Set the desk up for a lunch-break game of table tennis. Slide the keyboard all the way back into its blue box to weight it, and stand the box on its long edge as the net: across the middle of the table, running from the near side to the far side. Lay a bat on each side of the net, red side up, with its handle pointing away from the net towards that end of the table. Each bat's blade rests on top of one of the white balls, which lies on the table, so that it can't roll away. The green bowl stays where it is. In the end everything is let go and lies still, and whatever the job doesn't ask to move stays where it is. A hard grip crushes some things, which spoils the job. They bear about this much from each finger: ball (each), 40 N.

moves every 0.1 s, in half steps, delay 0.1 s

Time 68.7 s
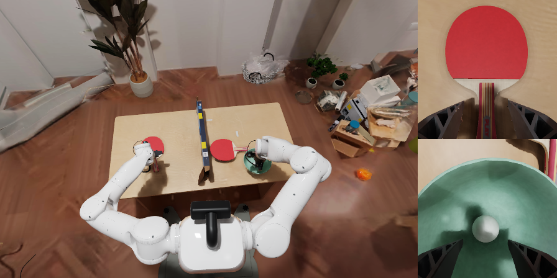C560 R573812388503599511505489599050e589687332 L415809397489591540596499528043e390735301

R499548506 L492562523
R499546506 L492562527
R498534505 L494550517
R497522503 L498538505
R496510505502500501482 L499520502500500500460
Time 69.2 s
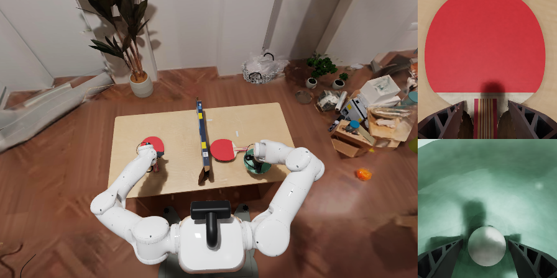C560 R573822389503599511506489599050e589695335 L413822402489591540596500528043e395741305

R497504503500500500482 L498508499500500500460
R497500501500500500490 L498504499500500500472
R497500501500500500494 L498502499500500500475
R497500501500500500494 L498502499500500500475
R497500501500500500494 L499504497500500500475
R498480499500500500504 L499474497
R498458499 L498444499
